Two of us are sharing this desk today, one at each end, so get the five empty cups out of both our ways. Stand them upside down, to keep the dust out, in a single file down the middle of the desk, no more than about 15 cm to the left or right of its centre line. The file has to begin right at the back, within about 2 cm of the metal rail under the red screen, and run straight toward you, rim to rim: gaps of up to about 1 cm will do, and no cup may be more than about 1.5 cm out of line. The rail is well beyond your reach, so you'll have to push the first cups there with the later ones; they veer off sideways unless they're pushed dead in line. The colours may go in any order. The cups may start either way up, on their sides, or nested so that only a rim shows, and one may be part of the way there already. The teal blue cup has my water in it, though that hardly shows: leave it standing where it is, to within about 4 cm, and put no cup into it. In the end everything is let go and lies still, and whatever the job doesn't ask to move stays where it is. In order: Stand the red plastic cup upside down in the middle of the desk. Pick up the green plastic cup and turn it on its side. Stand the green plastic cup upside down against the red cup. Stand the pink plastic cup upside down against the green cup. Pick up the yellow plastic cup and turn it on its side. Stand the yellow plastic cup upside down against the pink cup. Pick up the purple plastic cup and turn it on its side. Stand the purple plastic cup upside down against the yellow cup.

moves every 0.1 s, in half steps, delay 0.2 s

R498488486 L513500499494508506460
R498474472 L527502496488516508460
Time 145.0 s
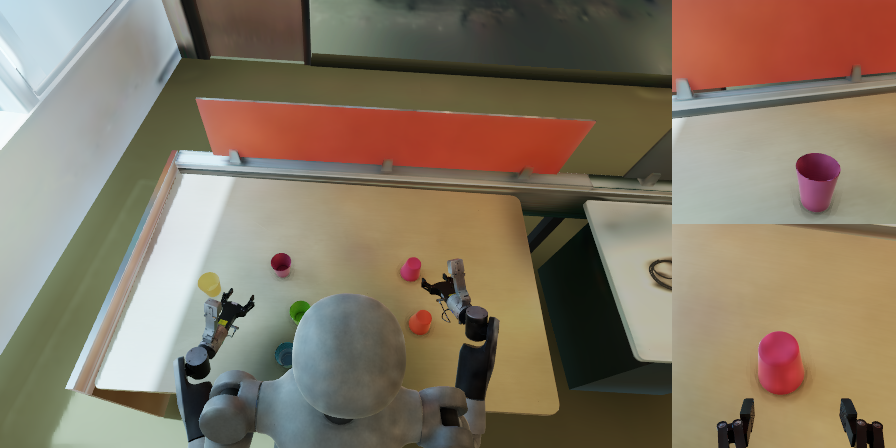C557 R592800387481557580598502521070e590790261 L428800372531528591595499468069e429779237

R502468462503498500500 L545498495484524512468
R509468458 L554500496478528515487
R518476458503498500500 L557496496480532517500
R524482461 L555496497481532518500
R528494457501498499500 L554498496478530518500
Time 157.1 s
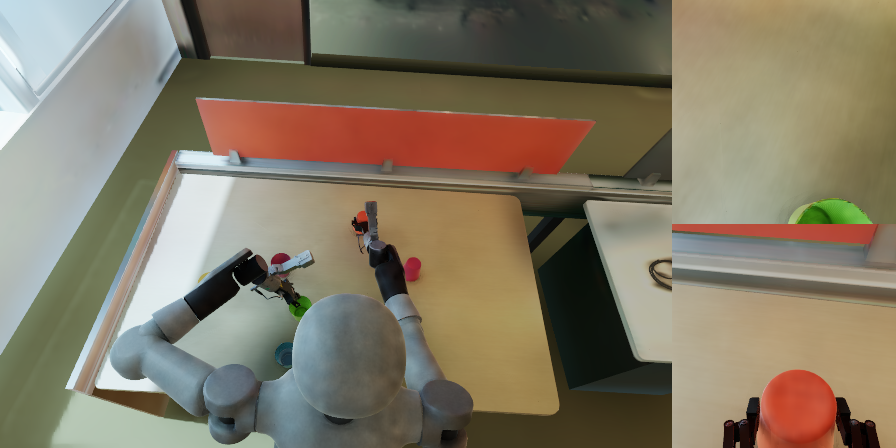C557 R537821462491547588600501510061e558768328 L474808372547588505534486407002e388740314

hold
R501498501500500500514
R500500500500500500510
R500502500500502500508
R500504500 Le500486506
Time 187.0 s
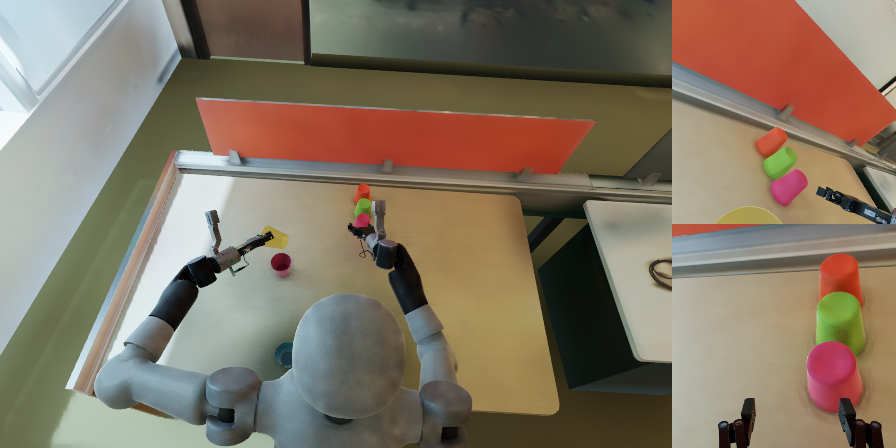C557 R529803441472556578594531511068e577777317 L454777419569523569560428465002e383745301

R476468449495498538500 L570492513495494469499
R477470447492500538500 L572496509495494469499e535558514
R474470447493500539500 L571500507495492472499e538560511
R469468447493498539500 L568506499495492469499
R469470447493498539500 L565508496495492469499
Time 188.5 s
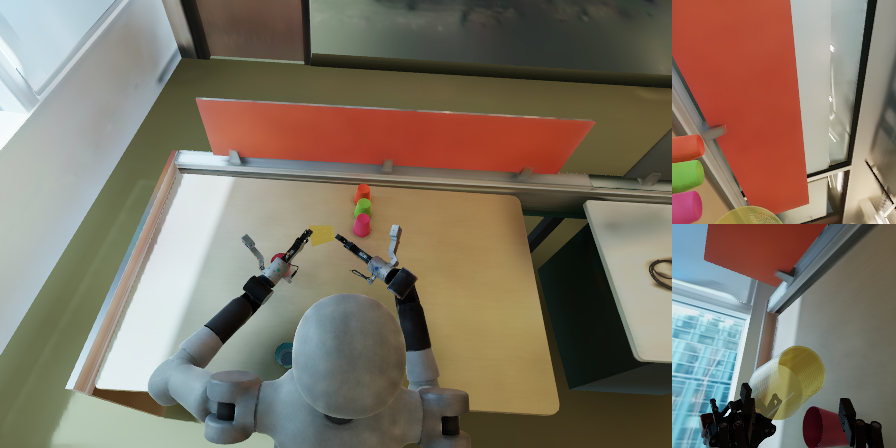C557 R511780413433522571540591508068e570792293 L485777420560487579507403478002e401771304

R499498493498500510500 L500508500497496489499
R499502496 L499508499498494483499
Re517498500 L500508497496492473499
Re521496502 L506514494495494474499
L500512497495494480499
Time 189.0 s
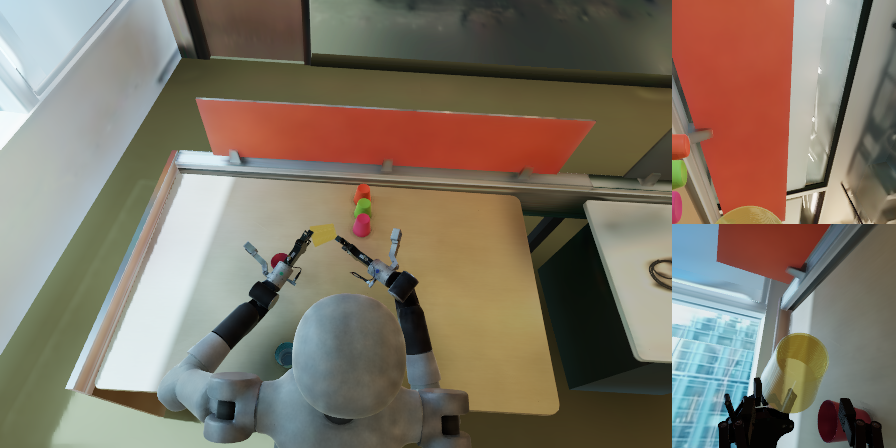C557 R511780411431518570533594507068e571793291 L486777419554479582491402481002e406777301

L497508500496496490499e523522484
L497506500e514514486
L496506501
L496504501
L497504500
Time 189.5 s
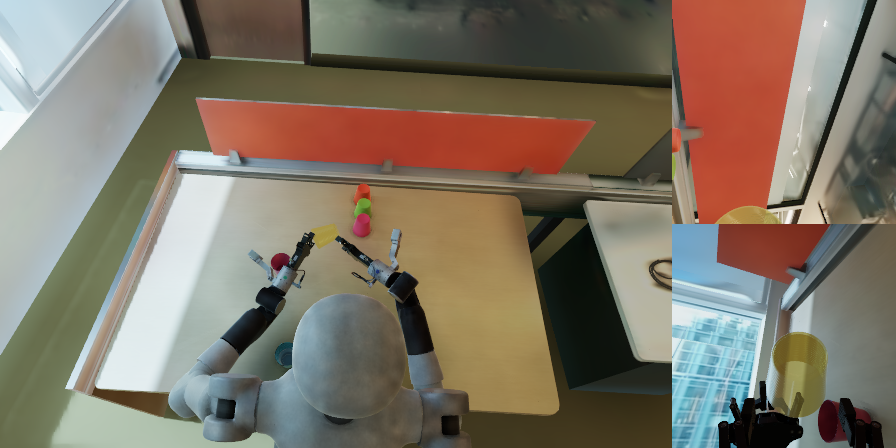C557 R511780411431519570533594507068e573793291 L486778418550476583482403482002e411781298

L497504500
L497504500
hold
hold
R493502515501504501500
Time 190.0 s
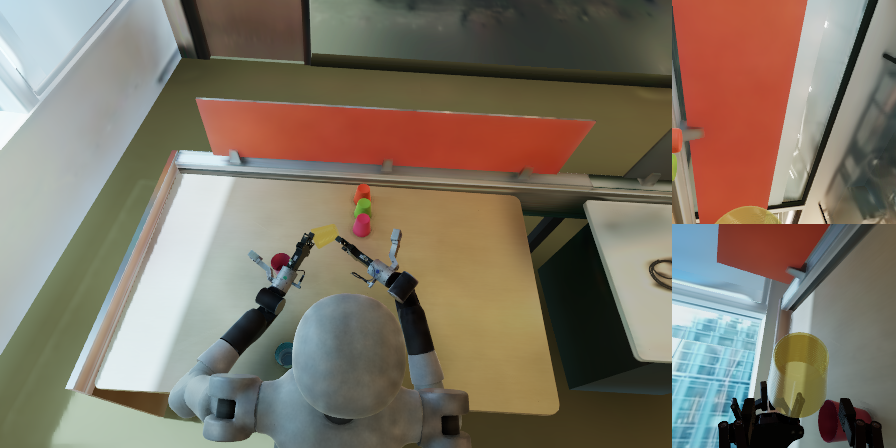C557 R511780411431519570533594507068e573792292 L486779418550476583482403483002e411781298

R487506532504508502500
R475510546504512502500
R472512555506514503500
R462512542504508504500e485492528 Le510508493
R458514526e494492525 Le512510492
R467512515
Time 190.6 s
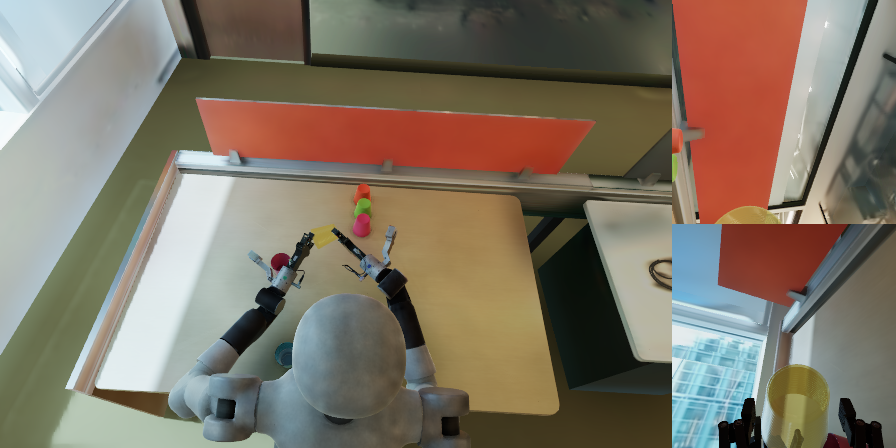C557 R506782422438514577532595508068e569792295 L486779418550476583483403482002e411781298

R476506509
R484502504500502500478
R491500503500502500478e515496507
R494502500500500500484e522494509 L501500501500500500521
R497502500501498499486 L504502499500500500521
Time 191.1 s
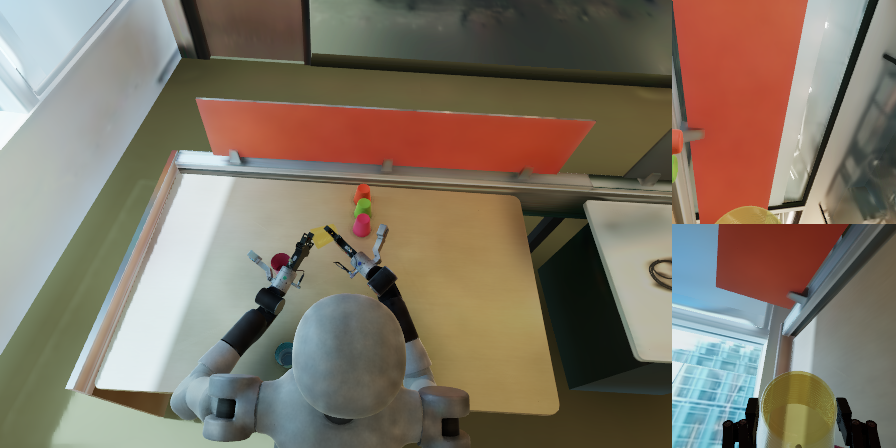C557 R501784424439514578531595508061e568790299 L485779419549476584483403482002e412782297

R497502500500498500486 L501500499500500500517
R501502501500500500486
R514496503 L483504497
R528490506e527492508 L469510494
R545502512502502490490e539488509 L461516485501502510500e476492478
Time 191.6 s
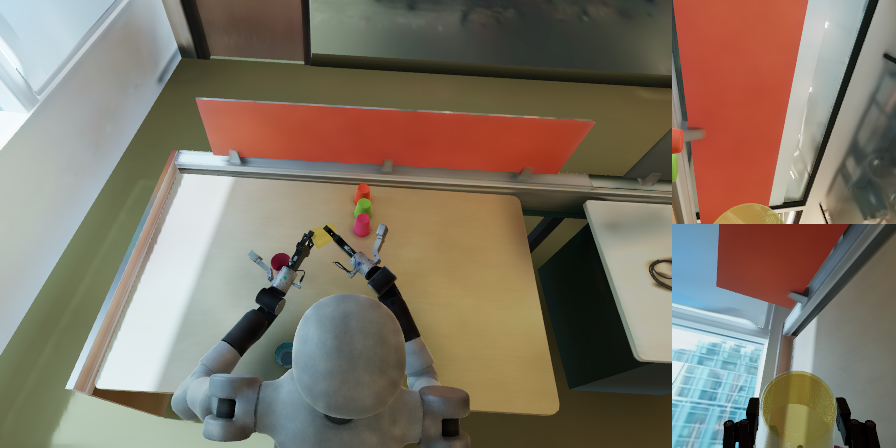C557 R501784424438514578532594508061e572789300 L485779418550476583482403483022e411782296

R551518515503502480490 L462522481504506518500e468484478
R551538515505504470490 L465522478505510528500
R548554515506504466490 L469522477506512536500
R545558515505504465490 L472522474506512538500
R548558515507504463490 L478524471506512538500
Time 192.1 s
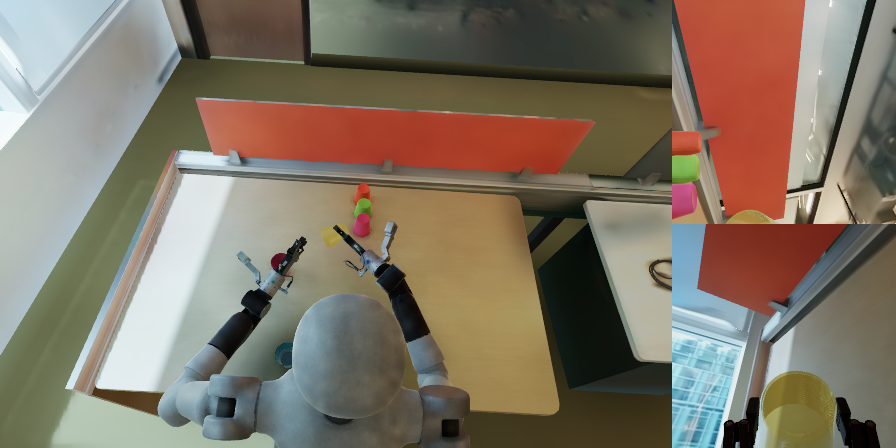C557 R513791428445523580551585510061e579787301 L476784413560485579502402479022e402776293

R548556515507504463490 L478524471506512538500
R546558514505504465490 L477524473506514538500
R545554512505504465490 L477524473506514538500
R545554512506504466490 L477522475506512538500
R541548514507504463490e506496503 L477520475506512538500
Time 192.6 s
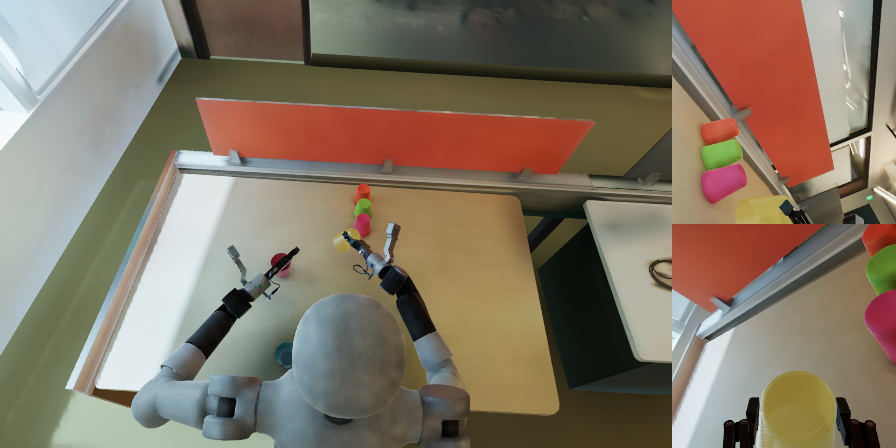C557 R523804431456534583574566512061e584785302 L471790407570501571530408473022e392766292

R535544511507502463490e501498504 L475520474506514538500
R521530508506502466490 L475520474506514538500e476466490
R515524505505504468490 L475520474506512538500e479468490
R513514505505504465490 L475518474508508537500
R510512504505504465490 L475520474506508538500
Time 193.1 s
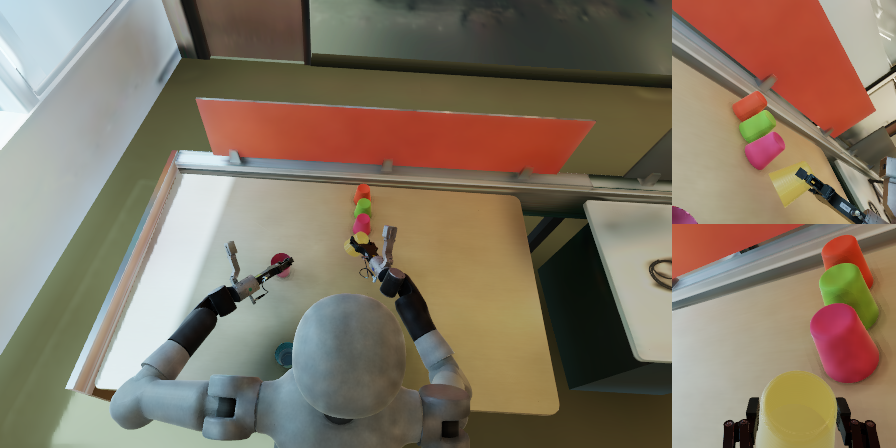C557 R532814433471541587591539512061e585784304 L465796400574523564555425463022e385756290

R506508503506502466490 L475522474506508538500
R503508500506502466490 L477522473508506540500
R504510502505502468490 L477522473508506540500
R501508501505502473490 L479520473506506536500
R501506501503502483490 L488514481502504523500
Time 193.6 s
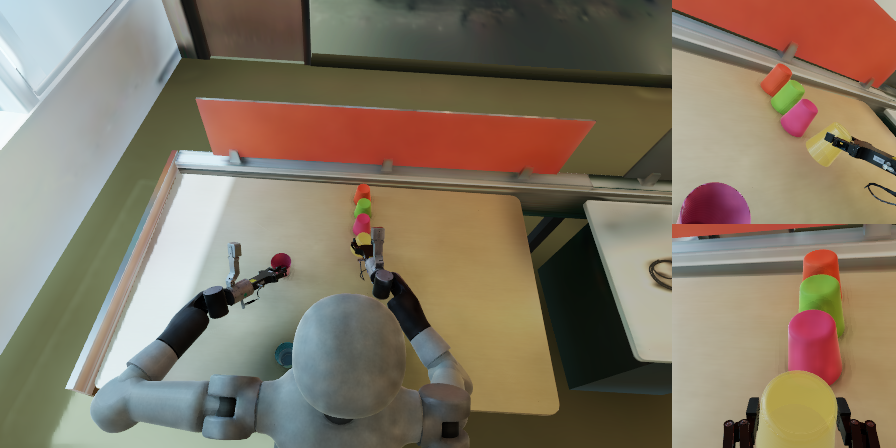C557 R534816434487543590599508510061e584783306 L459801394565543562575451455022e380747288

R497504500502500493490 L492512483504504524500
R500502500 L489512486505506528500
L493506487504504521500
L493504493505504526500
L493506490506506536500
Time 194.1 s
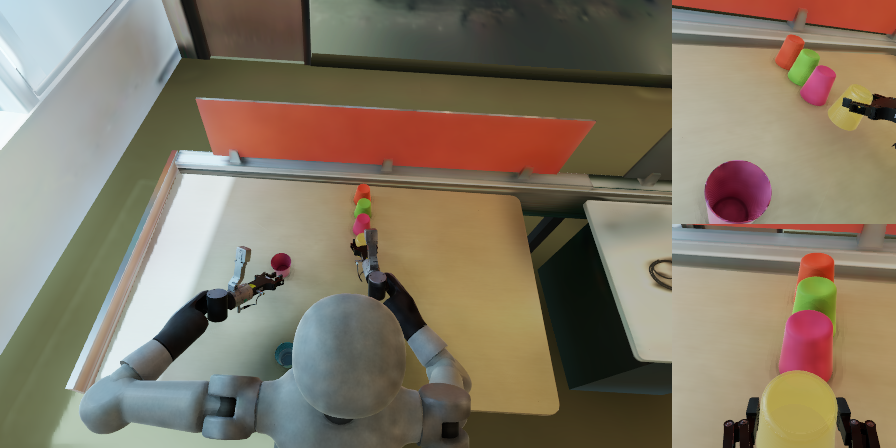C557 R534817434491542590600501509061e583783307 L455805390555556562583474451022e378741288

L495502491508506537500
L497502491508506537500
L499504493508506537500
L502502493506508536500
L503500494505506523500
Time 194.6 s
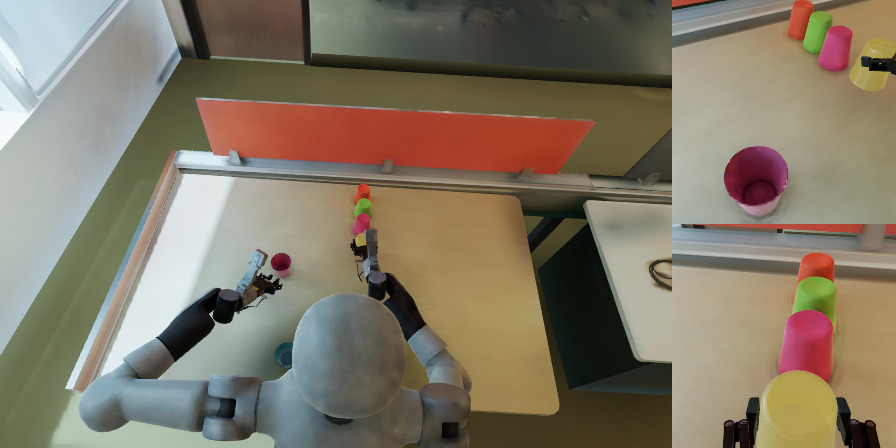C557 R534817434491542590600500509061e583782307 L452807388537567564585503447022e378741288

L506496500504502510500e506516500
Le503512497
L504498499
hold
hold
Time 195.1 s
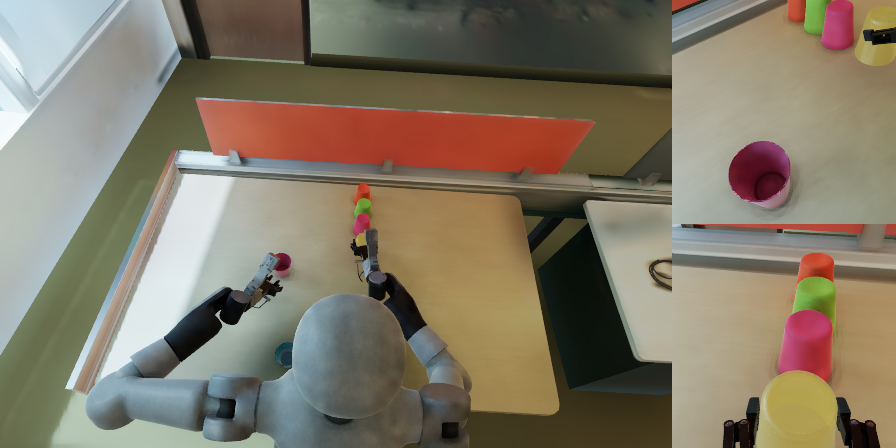C557 R534817434491542590600500509061e583782308 L452807388531570564583514446022e380745290

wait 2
R500508508 L510506513
R500516517 L518512527
R498522527 L529520542
R495524532 L534522553
R496518537 L538524555
R498510538 L538522555
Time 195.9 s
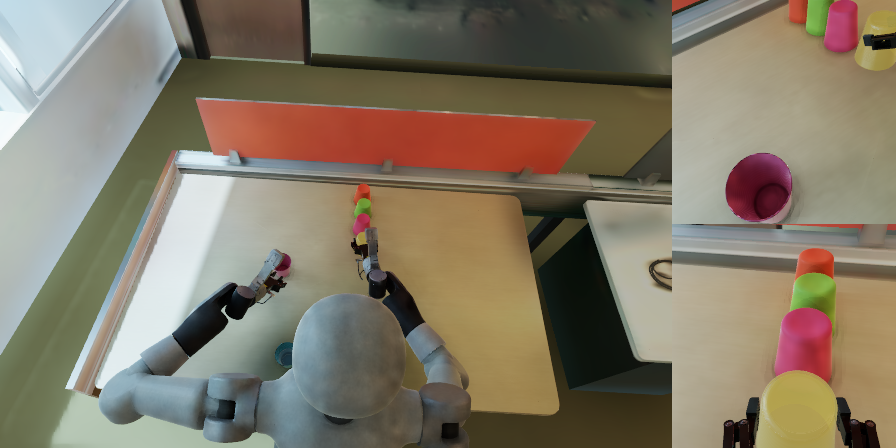C557 R535822439491542590600501509061e580781311 L457811395530570565583514446022e384753295

R499502540 L531526545
R500498541 L526528539
R501496535 L516526526
R501494530 L512518519
R497496517 L507510510499502499478
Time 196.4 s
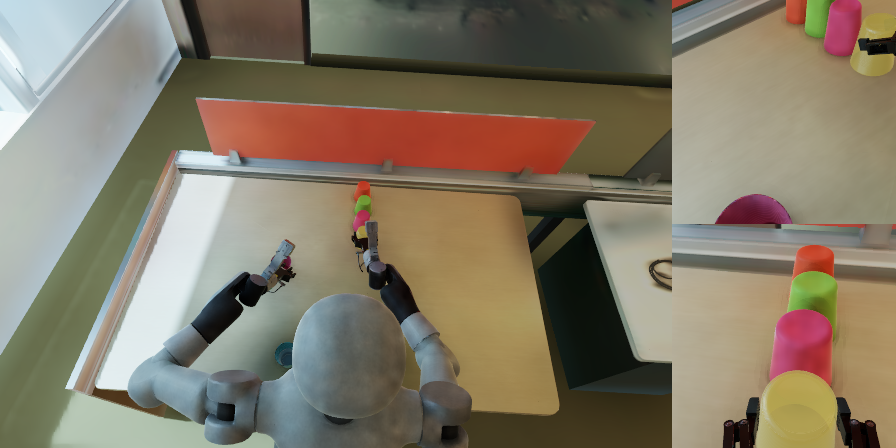C557 R537823448491542590600501509061e575778317 L463817406531570565583514446022e392762303

R494496506 L506504503499502499478
R494498500 L501502501500500500487
R494500500
R494500500
R494500500
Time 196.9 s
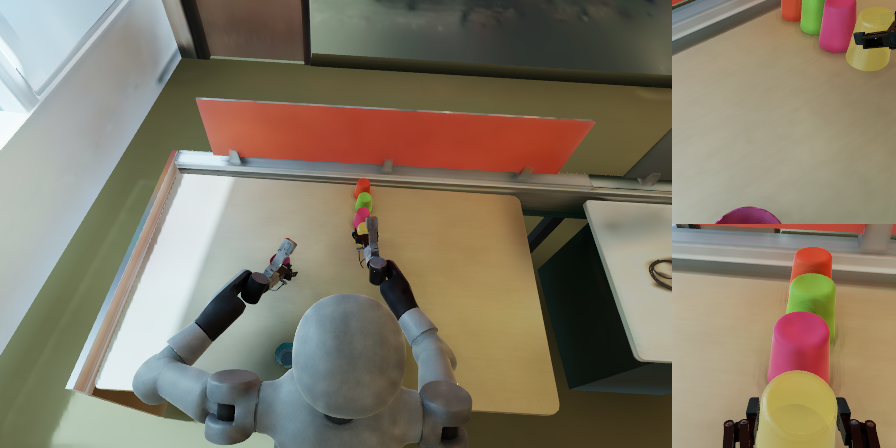C557 R537823450492542590600501509061e573776319 L464818407531570564583513445002e394763304

R496498498 L501484501
L501468501
L500460503
R501504499 L497474503
L497480503e500504497
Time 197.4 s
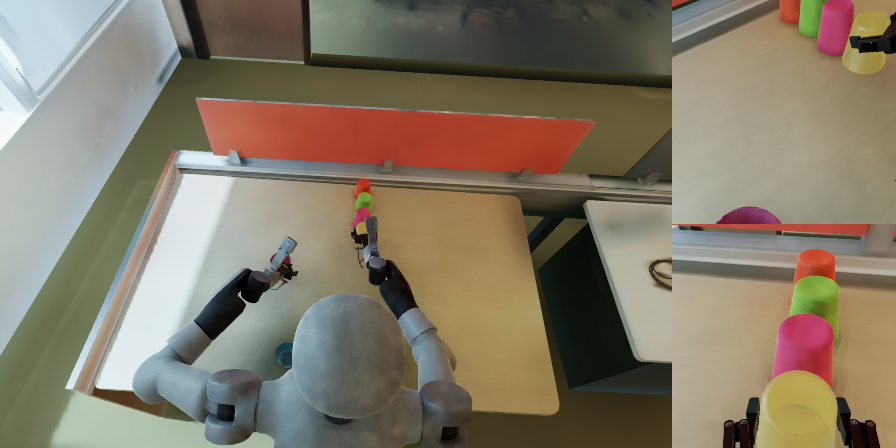C557 R536822450491542591600501510061e573776319 L464814407532570564583513445002e393762305

L499478501e501504499
L503480500
L503484500
L500482500
L499480501
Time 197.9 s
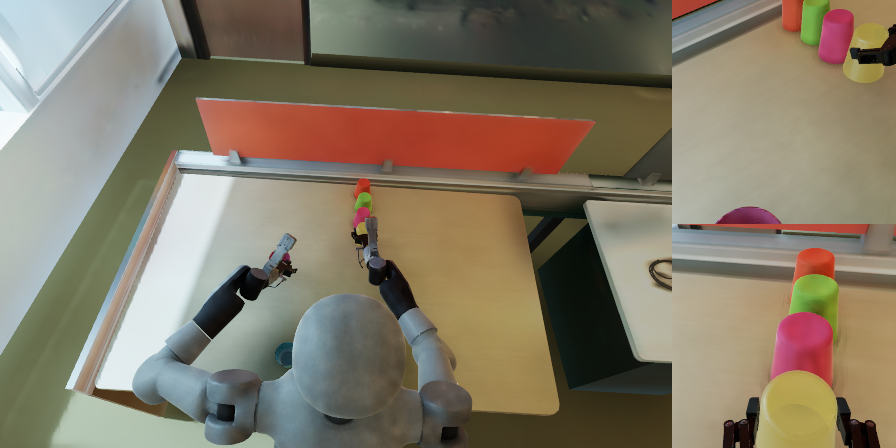C557 R536823450491542590600501509061e573776319 L464810407531570564583513445002e393762304

L497480503
L497486503
L500492503
L499496501
L499496501
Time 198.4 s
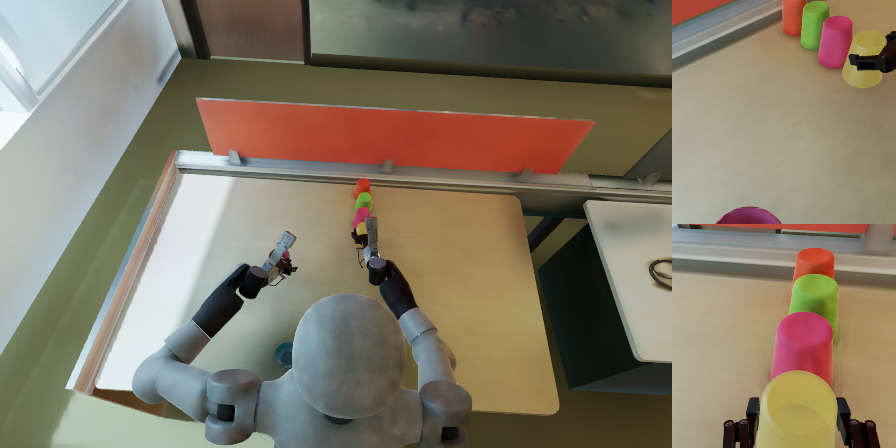C557 R536823450491542590600501509061e573776319 L464808407531570564583513445002e393761305

hold
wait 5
R497500506
R495500513
R498496527
R502496537
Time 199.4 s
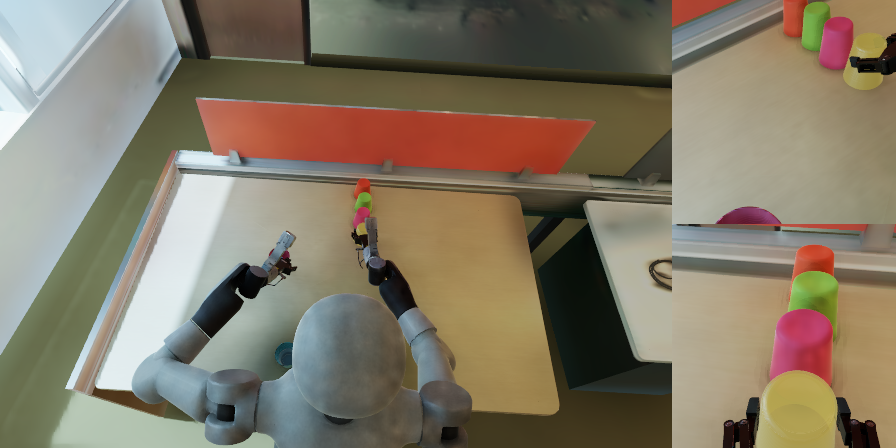C557 R536824452491542590600500509061e571775321 L464807407531570564583513445002e393761305

R505494534
R504494530
R501494518
R500494508 Le496492504
R500496503500500500514 Le496490504
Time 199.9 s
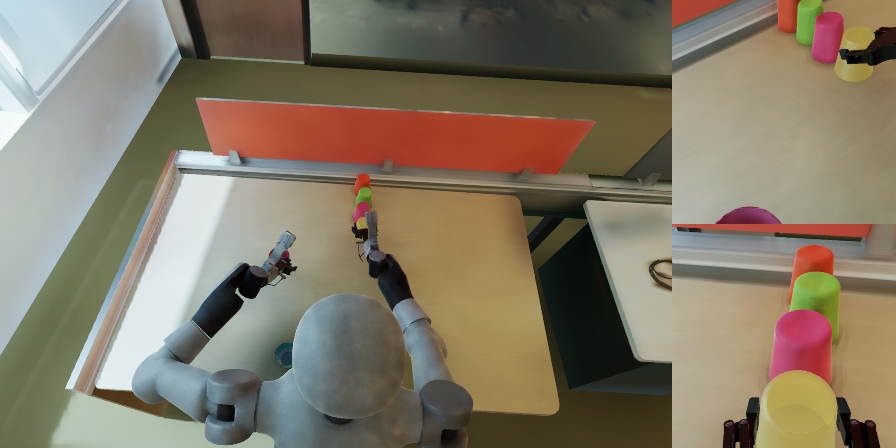C557 R537824458492542590600500509061e567771325 L464807407531570564583513445002e393761305

R500496503500500500509
R499498501500500500507
R499502501
R502488484 L513494502499500490499
R504470469 L523486503496500479499
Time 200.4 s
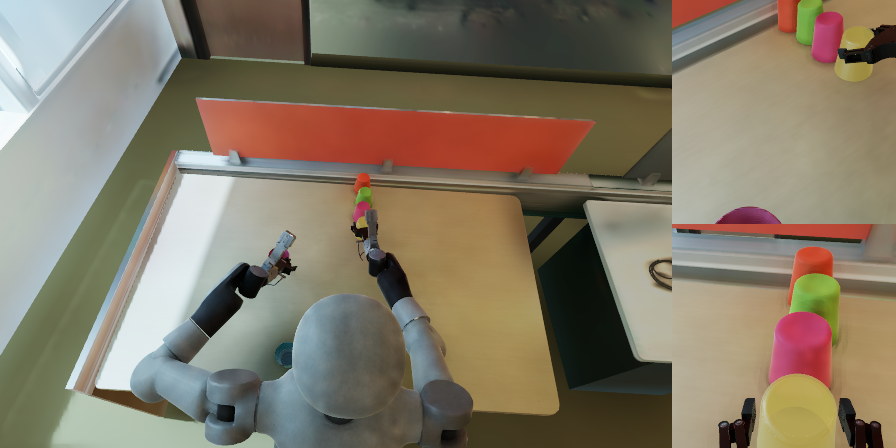C557 R537824458492542590600500509068e568771325 L464807407531570564583514445002e392760305

R510462452500500503500 L527480508495498472499
R511460445500500506500 L529478511495498466499
R508472459 L521486508496498476499
R501480458502500517500 L521486508495498474499
R491474447503500533500 L534476509494498464499
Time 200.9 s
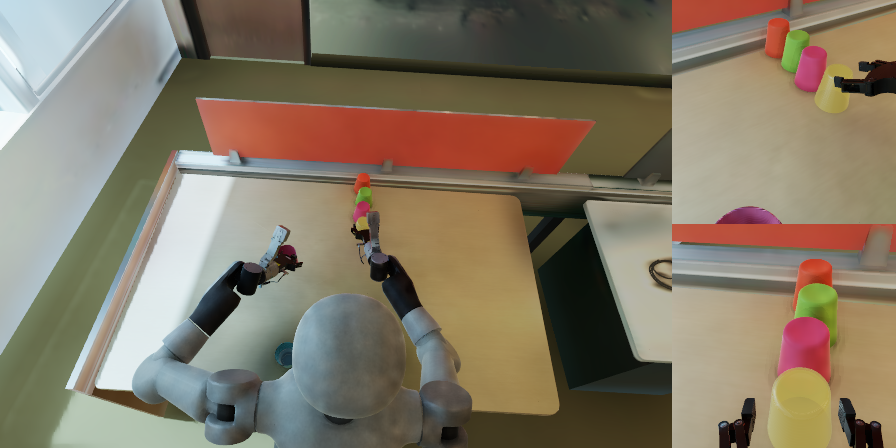C557 R536813449490541590599503510068e578777316 L470802408546563562584493446002e393762305

R493474438503500538500 L536474512495498460499
R492476436503500538500 L536474512495498460499
R489476436503500538500 L535476511492496460499
R487476437503500538500 L536474512492496460499
R487474437505500540500 L538474511492498460499
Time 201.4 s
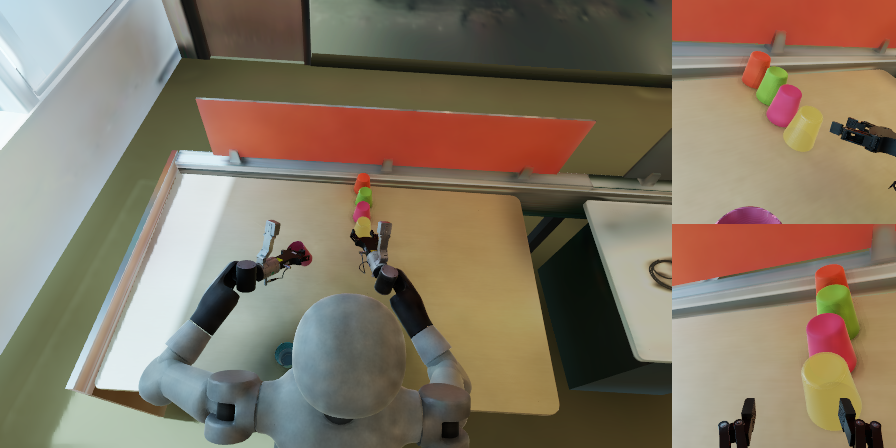C557 R531804433476531592592537512068e585784302 L481795411566545560575460448002e397767304

R487476437505500540500 L538474511492498460499
R486478436503498538500 L536474512494498459499e537538498
R484476437503498538500 L536474512494498459499e541538497
R487476440503500538500 L536474512494496459499
R487478443503500538500 L538472511492496460499
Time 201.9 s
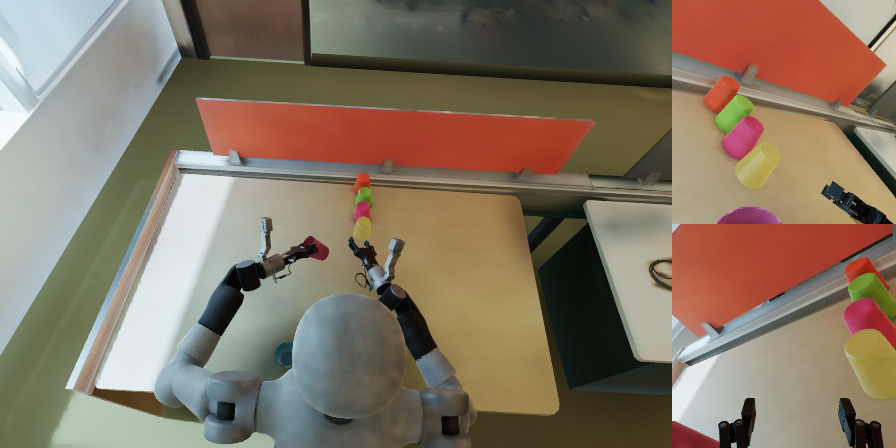C557 R527796420466517593575564516068e586789288 L489788413577525559559435451002e404773304

R487482452503500541500 L538474511492498460499
R490486460503500541500 L539474512494498459499
R495494472503500538500 L536476512494498462499
R499498482503500533500e468512467 L534478509495498466499
R502504490501500524500e472510477 L521482508495498474499
